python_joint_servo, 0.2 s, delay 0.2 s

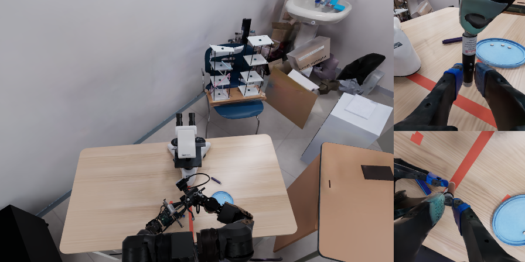R joints 30 18 -58 95 30 -25 -78, 263 0 128, 26 17 -95, 54 -84 0, 11. L joints -14 -14 46 28 5 -22 -66, 260 9 79, 53 -85 0, -85 -53 0, 11. Camera -114 -37 1285, 56 -3 -83, -9 -100 -2
right.servo_j([0.518, 0.319, -1.019, 1.664, 0.520, -0.437, -1.364])
right.gripper.move(0.011)
left.servo_j([-0.244, -0.240, 0.795, 0.494, 0.084, -0.380, -1.147])
left.gripper.move(0.011)

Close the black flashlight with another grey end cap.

right.servo_j([0.772, 0.168, -1.114, 1.336, 0.704, -0.420, -1.559])
right.gripper.move(0.000)
left.servo_j([-0.245, -0.245, 0.793, 0.495, 0.074, -0.378, -1.148])
left.gripper.move(0.000)
